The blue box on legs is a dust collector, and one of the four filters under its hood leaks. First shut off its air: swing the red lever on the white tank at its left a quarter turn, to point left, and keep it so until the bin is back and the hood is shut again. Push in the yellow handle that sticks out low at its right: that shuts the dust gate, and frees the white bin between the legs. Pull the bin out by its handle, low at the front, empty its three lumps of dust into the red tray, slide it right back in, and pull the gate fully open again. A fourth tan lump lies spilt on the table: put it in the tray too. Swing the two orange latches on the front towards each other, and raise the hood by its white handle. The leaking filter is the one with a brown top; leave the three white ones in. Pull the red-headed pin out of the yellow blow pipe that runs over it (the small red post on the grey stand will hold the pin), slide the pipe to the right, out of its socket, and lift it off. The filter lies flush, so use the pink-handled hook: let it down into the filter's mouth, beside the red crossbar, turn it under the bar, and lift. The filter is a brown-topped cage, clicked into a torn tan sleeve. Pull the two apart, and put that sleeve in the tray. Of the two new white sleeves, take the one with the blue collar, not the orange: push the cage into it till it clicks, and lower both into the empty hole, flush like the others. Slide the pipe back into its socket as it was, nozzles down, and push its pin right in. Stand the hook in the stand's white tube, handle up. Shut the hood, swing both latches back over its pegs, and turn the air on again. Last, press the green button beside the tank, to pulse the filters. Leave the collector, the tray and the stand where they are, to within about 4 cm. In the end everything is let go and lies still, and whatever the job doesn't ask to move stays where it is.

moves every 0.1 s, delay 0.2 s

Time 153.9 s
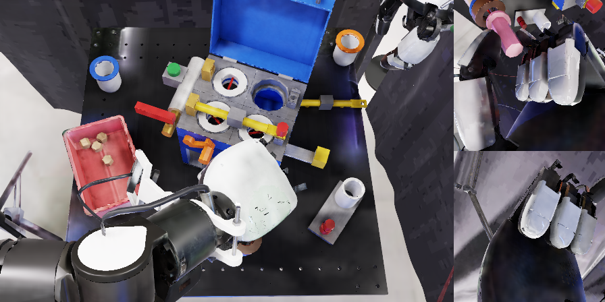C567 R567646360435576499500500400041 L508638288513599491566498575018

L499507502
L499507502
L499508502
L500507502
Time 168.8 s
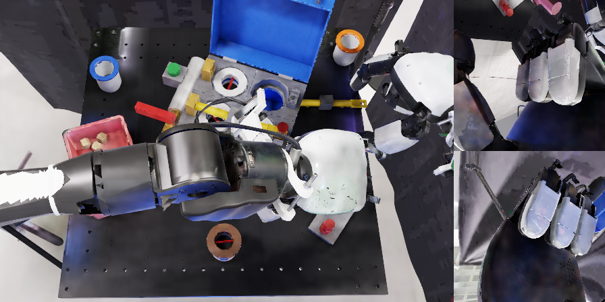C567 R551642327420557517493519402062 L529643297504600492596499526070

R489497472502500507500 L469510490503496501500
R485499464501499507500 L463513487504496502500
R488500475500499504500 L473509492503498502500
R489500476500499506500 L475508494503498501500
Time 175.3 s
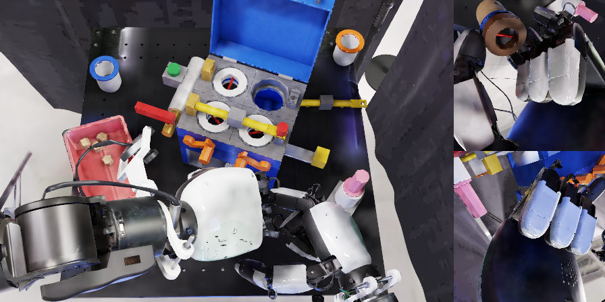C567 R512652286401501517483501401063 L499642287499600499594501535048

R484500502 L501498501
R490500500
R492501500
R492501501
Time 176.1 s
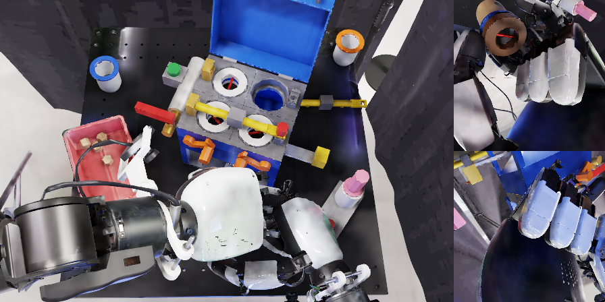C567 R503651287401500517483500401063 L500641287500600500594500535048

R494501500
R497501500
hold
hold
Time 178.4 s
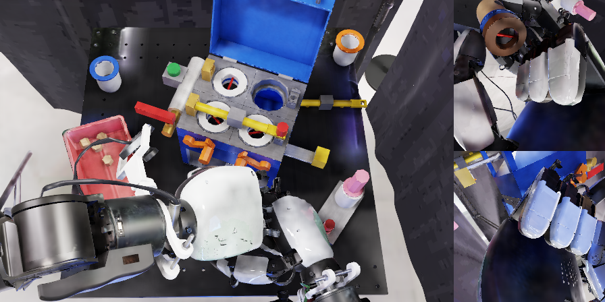C567 R501651288401500517483500401038 L499640287499600500594501535048

L500477500
L499471502
L499469503
L493478510501494496490
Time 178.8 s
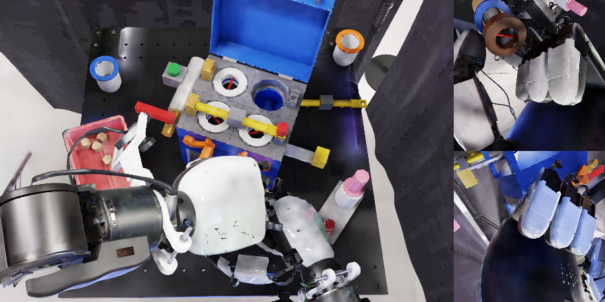C567 R501652288401500517483500401038 L499632287500600500594500535048

L488489517503488492490
R489499501501498492490 L481497524504484490490
R478498502501496485490 L477501530505482490490
R473493502501495486490 L476503531505483491490
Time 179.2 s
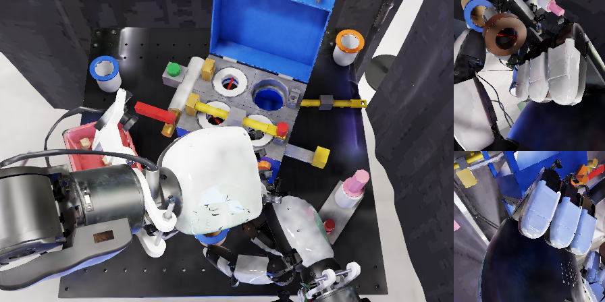C567 R501653288402507517484502401038 L497624294510599504588489546048

R474494501500495487490 L475502534507485492490
R481497501499496490490 L479502527505489494490
R482497502499497492490 L478502527506492496490
R483498504500497490490 L477502531506493495490
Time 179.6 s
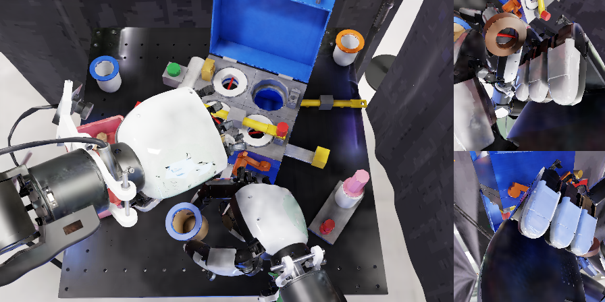C567 R493652290404525512490507401038 L491624303520597512577477559048

R481498505500497490490 L474502535507492495490
R486498502500497494490 L481503524504494497490
R487499502500497494490 L480503524506498501490
R486500504500497490490 L480502527505500499490
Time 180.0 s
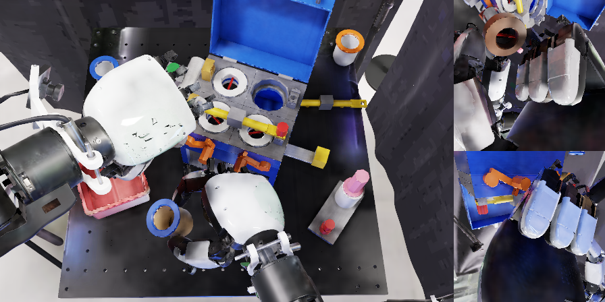C567 R488651291408539508495509400038 L484624313527594520569466565048

R482498505500497490490 L478503531505499497490
R485498502500498495490 L481503523502498498490
R486499502500498494490 L483505523502500500490
R486501505500497489490 L482505528503503502490
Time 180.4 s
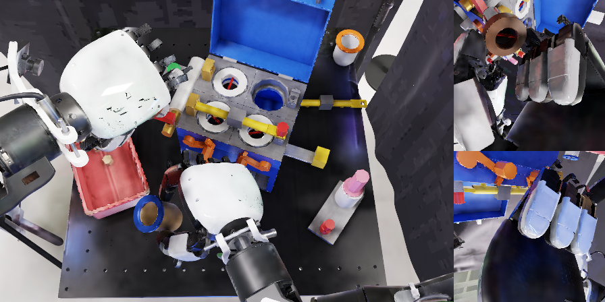C567 R483651293414551505500510401038 L478624324529592528567460562048

R482498507501497489490 L479506534504505504490
R480498507501497490490 L474508539504506508490
R481500507500496489490 L474510539503506509490
R481500507500496489490 L475510539503506509490
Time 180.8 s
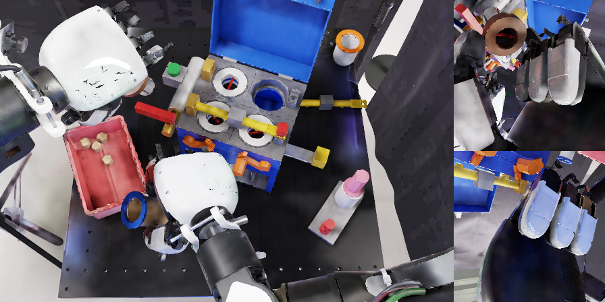C567 R479652295423563502506511401038 L472625332532591528568458560048

R487499505500498494490 L487506523501504505490
R486500504500498493490 L489511521497503506490
R486502507500497489490 L487516524494504508490
R483500510500496489490 L487517529495505509490
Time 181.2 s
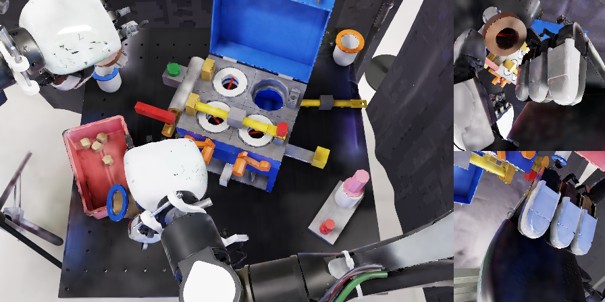C567 R474652298432573500512511401038 L463629344525593527575464556048

R482500512500496488490 L485519530492503510490
R483501514501495485490 L487523527489502511490
R485501510500496489490 L493518522492502510490
R483501511500496489490 L496518519490500510490
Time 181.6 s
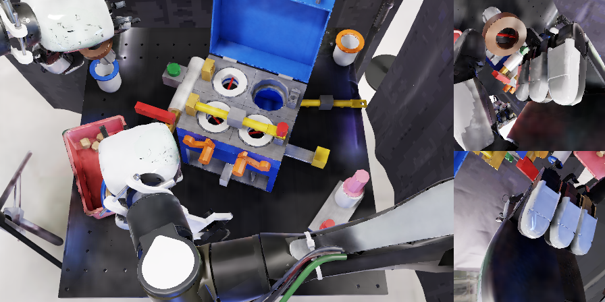C567 R470653303447585498518509402038 L456636353515598515580479556048

R485503516501495484490 L496520518487499511490
R483503521501495482490 L498527515492500509490
R481502520501495483490 L502531510498500504490
R482506516501495483490 L504522503
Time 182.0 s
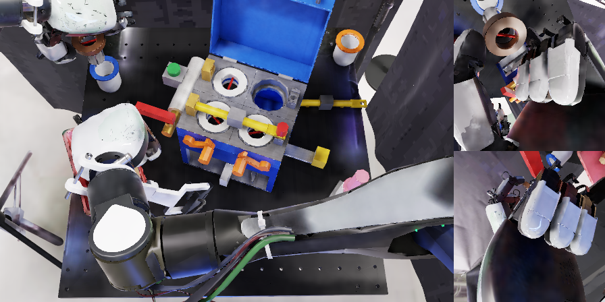C567 R466654309467594497526506404038 L452643360502600501581498558048

R483509513501495483490 L502513499
R486516508500497489490 L500503500
R489520505499498495490
R494521503
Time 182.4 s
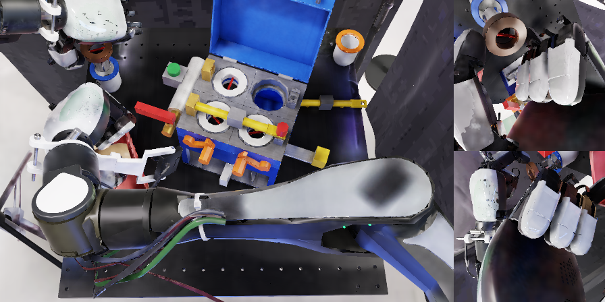C567 R461656318492600498534501406038 L453650361500600499582501557048

R497513502
R498509501
R498507501
R499509500
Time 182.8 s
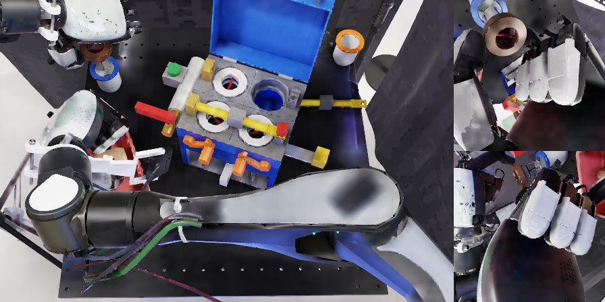C567 R460663318494600497535499406038 L453650361500600499582501558048

R500509500
R500508500
R499508500
R499508500
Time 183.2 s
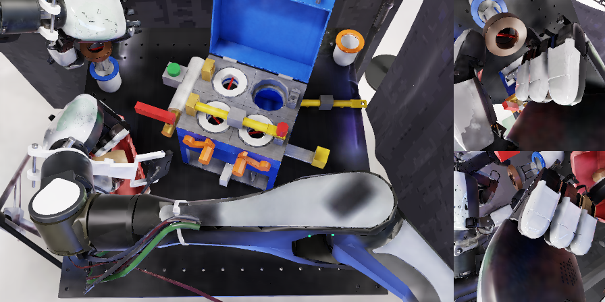C567 R460666318494600497535499406038 L453650361500600499582501558048

R499505500
hold
hold
hold
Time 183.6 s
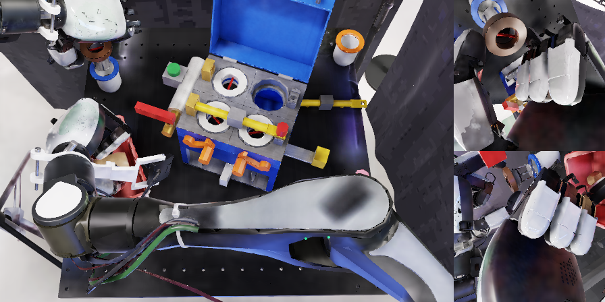C567 R459668318494600497535499406038 L453650361500600499582501558048

hold
L500502500499501499490
L500504499
L500504499
L501503499
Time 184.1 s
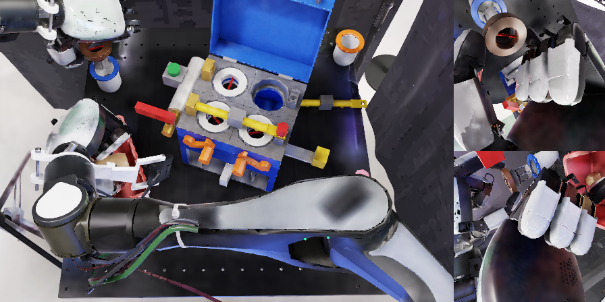C567 R459668318494600497535499406038 L453650362501600499582500558048

L501505500
L501507500
L501509499
L502508499
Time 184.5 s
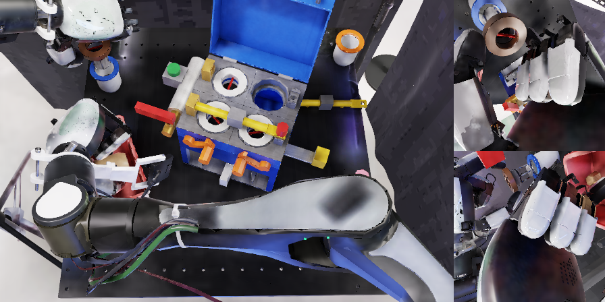C567 R459668318494600497535499406038 L453651362501600499582499558048

L502507499
L501508500
L501508500
L501508499
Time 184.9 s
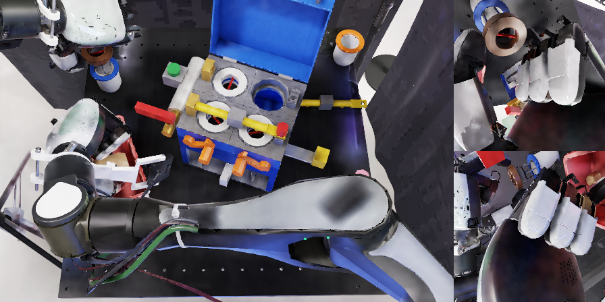C567 R459668318494600497535499406038 L453654362501600499582500557048

L502508499
L502508499
L501508499
L501508499
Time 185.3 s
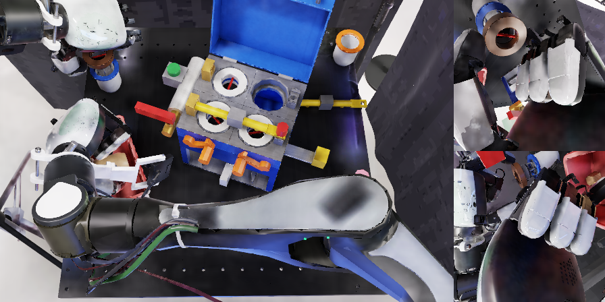C567 R459668318494600497535499406038 L453656362501600499582500557048

L501508500
L501507500
L502508499
L502508499
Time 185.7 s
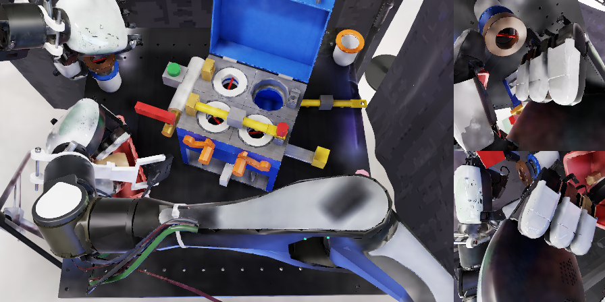C567 R459668318494600497535499406038 L453659362501600499582500557048

L501508499
L501507500
L500508499
L500510498
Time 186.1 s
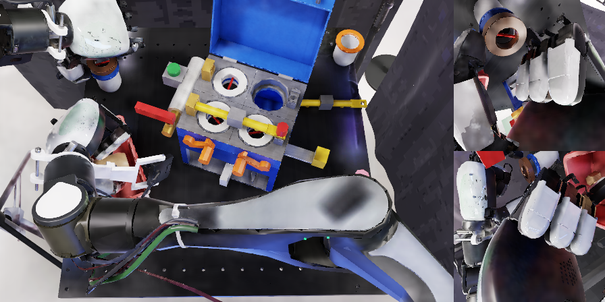C567 R459668318494600497535499406038 L453661362502600499582499557048

L501510498
L501508499
L501509499
L501509498
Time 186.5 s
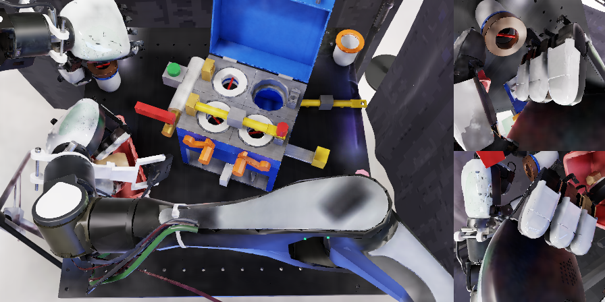C567 R459668318494600497535499406038 L453663362502600499582499558048

L501509497
L502509496
L502508496
L501509496
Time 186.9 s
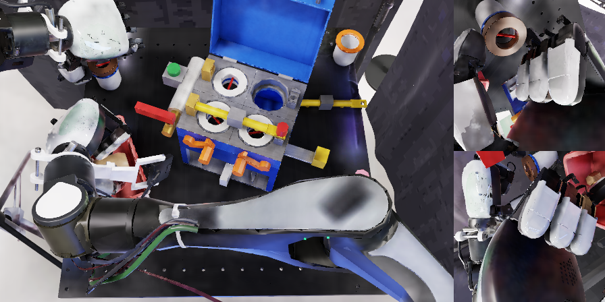C567 R459668318494600497535499406038 L453663363504600500581497558048

L501508497
L501508497
L501509496
R500500500500500500527 L502509496
R500500500501500500527 L502508496
R500500500500500500523 L501508496
R500501499500500500513 L500508497
R500501499500500500509 L499508497
R500500500500500500507 L500508497
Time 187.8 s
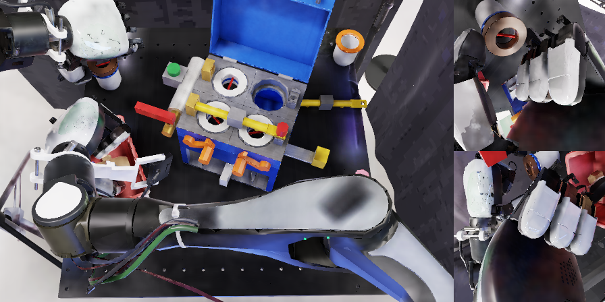C567 R459668318494600497535500406051 L453663363504600500581497558048

R500500500500500500506 L501508497
R500501499500500500505 L500508497
R500501499500500500505 L501509496
R500500500500500500505 L502508496
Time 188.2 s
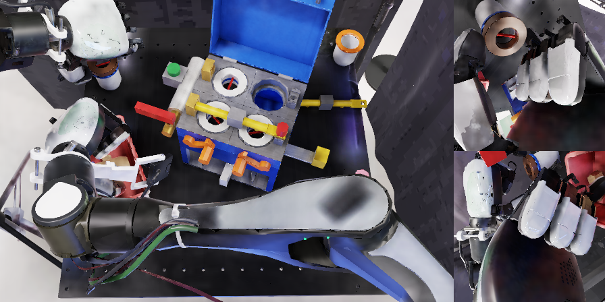C567 R459668318494600497535500406054 L453663363504600500581497558048

L501508496
R501485501 L500508497
R502471501 L500508497
R506461499501501501500 L500510496
R514461498501502502500 L500511494
R513477498 L499511494
R521487494500503503500 L498512494499501503490
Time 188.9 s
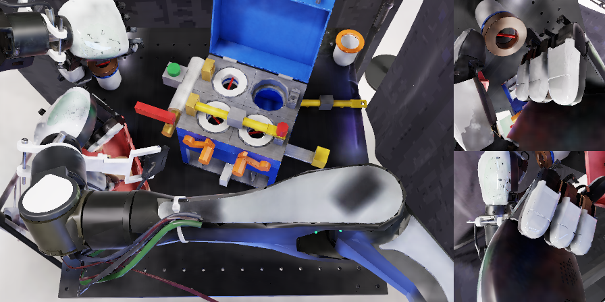C567 R459657317493600498535501406054 L453663363504600500581497559048

R530489489499504504500 L499513494499501503490
R537486488500504505500 L499513493498501503490
R539485490500505505500 L499514492498501503490
R539485489500505505500 L499515492498502504490
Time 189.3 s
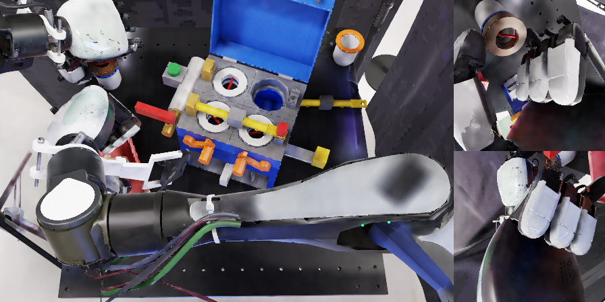C567 R466652313488599497533501405054 L453663363505600501580496559048

R539486488500505505500 L500516491498502504490
R539486488500504505500 L500517491498502504490
R539486488500504504500 L500517491498502504490
R539486488500505504500 L500518491498502504490
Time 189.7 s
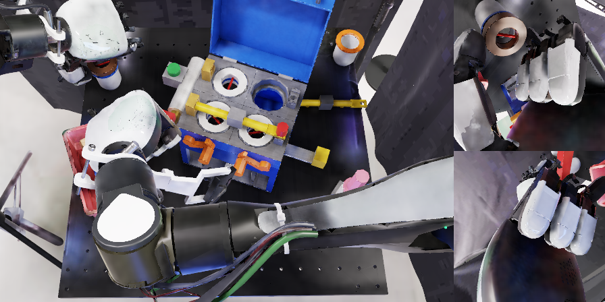C567 R479646308480598498528504404054 L453663363506600501580495560048

R538486488500505505500 L500517491497502504490
R539486488500505505500 L500516491497503505490
R539486488500505505500 L500515492498503505490
R540487490500505506500 L499512494498503505490
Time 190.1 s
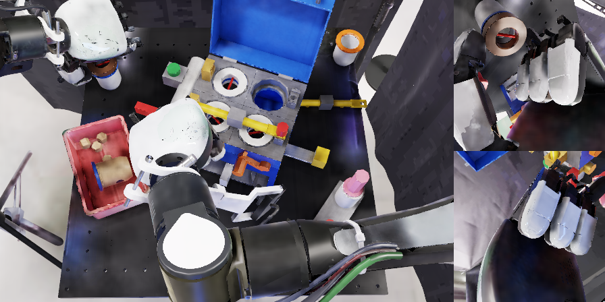C567 R491641302474596499523505403055 L452663363506600502580494560048

R541489492499505506500 L499509495498503505490
R541490493499505505500 L499507496498503505490
R542491496500505505500 L499504496498502504490
R542492499500504505500 L499501497498502503490
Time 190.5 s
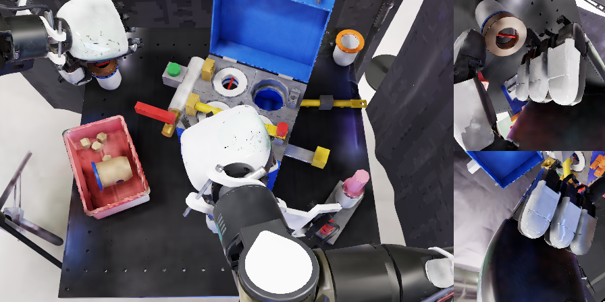C567 R504636298466594500518506402055 L453663363504600501580496559048

R541494501500505505500 L499499498
R541498507500506506500 L500496499
R541501512499506505500 L501494499
R542503516499506505500 L502493498
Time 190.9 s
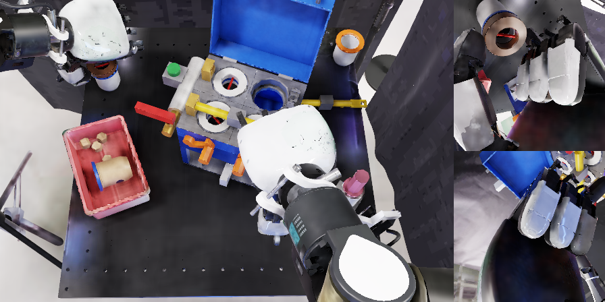C567 R519633298459591502513508401055 L452663362501600499581500558048

R529503511499505504500 L502495499
R527504515500505504500 L501493500
R527506520500504505500 L500492500
R533507525500505505500 L500490500
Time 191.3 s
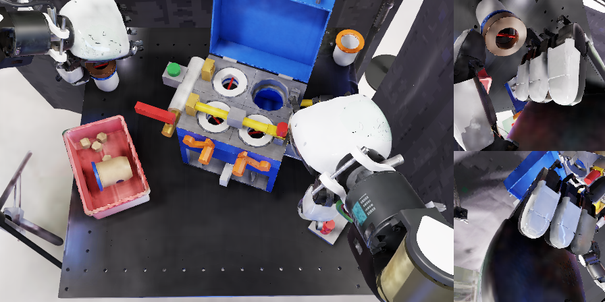C567 R529634302455589503508507401055 L452662361500600498582501558048

R535506529500505504500 L500493500
R531506532500504504500 L501496500
R525505530500503504500 L501498500
R518511531500503503500
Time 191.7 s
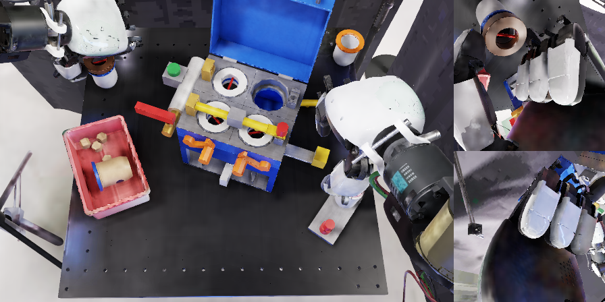C567 R539636311449586505504508400055 L452660362500600499581501558048

R510516533500502503500 L501498500
R506519534
R503521532500500500500
R502524530500500501500
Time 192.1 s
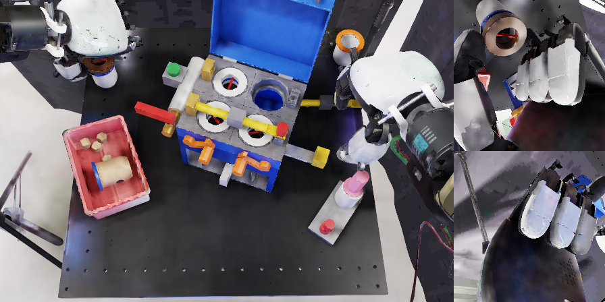C567 R546640323445583507499508400055 L452659362500600499582501558048

R504526529500500501500
R504527529500500500500
R504527529500500500500
R503526526
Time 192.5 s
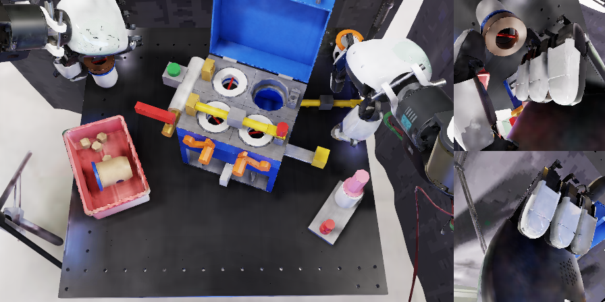C567 R547649334442581508496507400055 L452659362500600499582501558048

R502518517500499499500
R501515514
R501513514500500501500
R502513513
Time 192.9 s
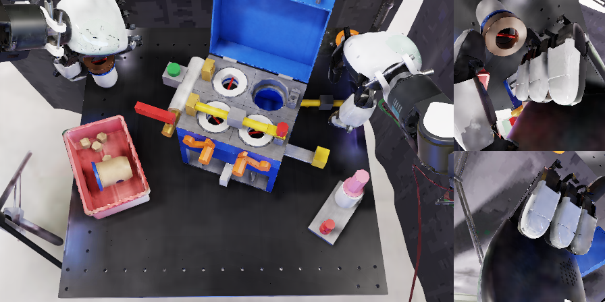C567 R548657343441580509496507400055 L452659362500600499582501558048

R503511511
R502509509500500500500
R501508507
R501507506
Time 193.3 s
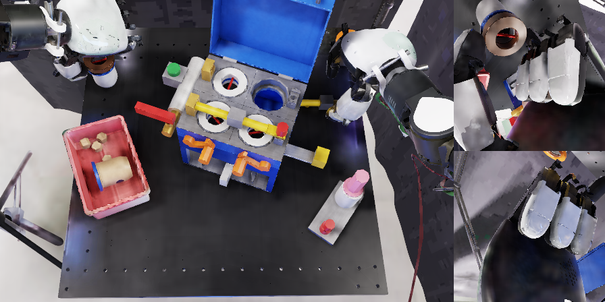C567 R549661348440579509495507400055 L452659362500600499582501558048

R501506506
R501506506
R501506505500501500500
R501504503
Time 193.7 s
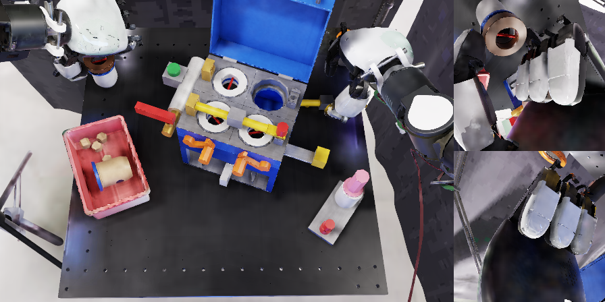C567 R549663350439579509495507400055 L452659362500600499582501558048

R500502501
hold
hold
R502500501
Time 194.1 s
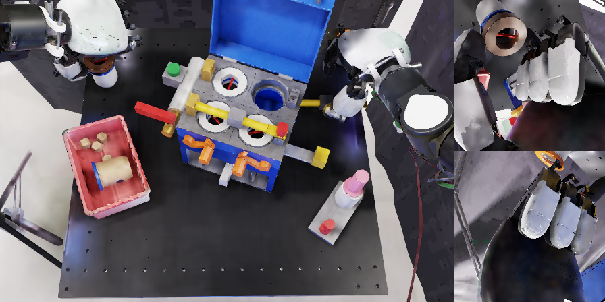C567 R549664351439579509495507400055 L452659362500600499582501558048

R502500501
hold
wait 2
R501509500500500500481 L503486498
R501518501500500500481 L506471497500501499490
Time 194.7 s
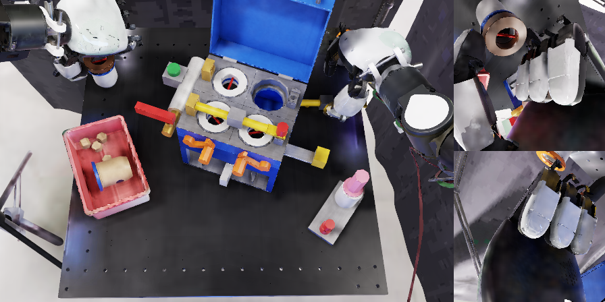C567 R549664351439579509494507400055 L452659362500600499582501558048

R502517500501499498487 L505472500
R500513500501499498495 L509474498501502500490
R499511500 L515475494500503501490
R499512501 L523470492501504500490
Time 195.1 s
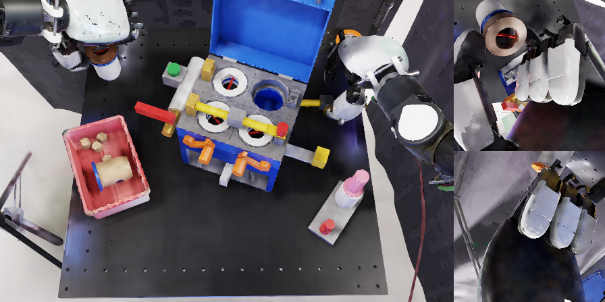C567 R549669351439579509494507400041 L455651361501600498582500557048

R499512500 L526468492502504500490
R499511500 L526470492502505500490
R499510500 L524470493502505500490
R500507500 L516481496501503500490
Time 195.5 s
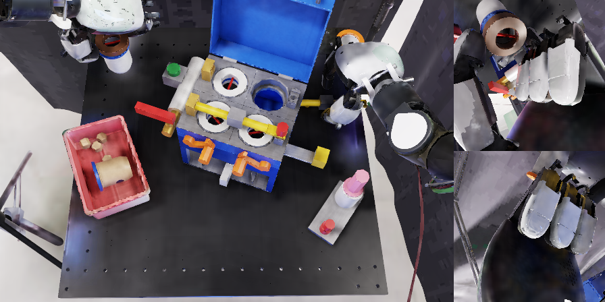C567 R549673351439579510494508400041 L463640357502600497584500554048

R500503500 L517480495501503501490
L520477493500503501490
L528470492501505500490
L522480495502504500490
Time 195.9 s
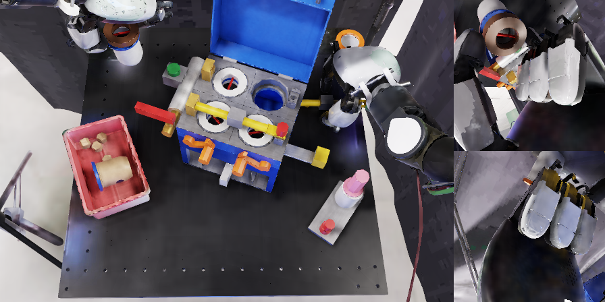C567 R549676351439579510494508400041 L468632355501600497585501552048

L523482494502504500490
L525481491500503501490
L530475490501504500490
L524482494502504500490
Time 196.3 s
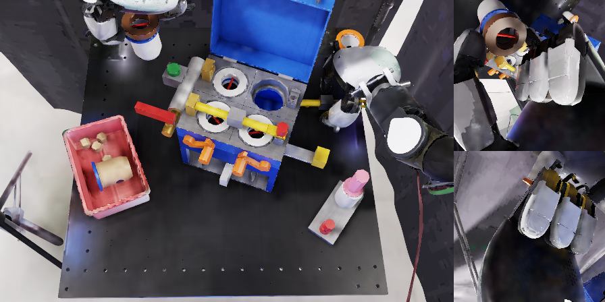C567 R549676351440579510494508400041 L476624352501600497587500549048

L526486492501504500490
L529487491501503500490
L535484489501504500490
L528488492501504500490
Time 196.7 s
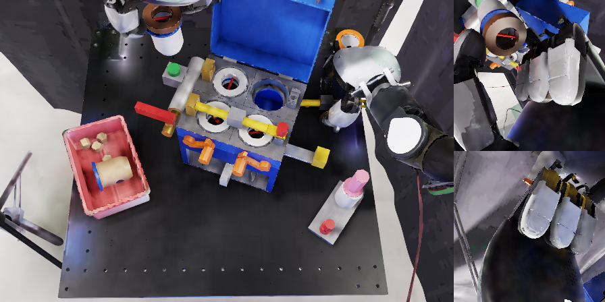C567 R549676351440579510494508400041 L485617349501600498589500546048

L530494491501504500490
L533500489501504501490
L538502487501504501490
L542504484501505500490
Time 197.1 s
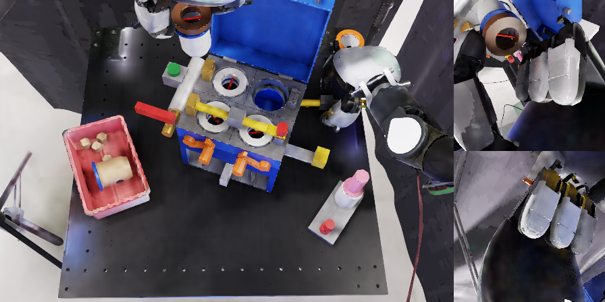C567 R549676351440579510494508400041 L495613346502600498590499543048

L542507484501505500490
L540510485500505501490
L527507491500503501490
L523510492501503500490
